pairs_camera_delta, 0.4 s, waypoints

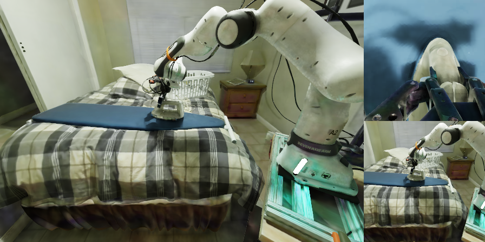R -155 -111 999, -35 81 47, 11 -46 88, 32. Camera 493, 1 -89 -46

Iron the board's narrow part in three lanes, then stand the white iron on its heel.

position x=-46 y=-62 z=-54 rotation rx=+3.2 ry=-7.6 rz=+19.4 grip=-32
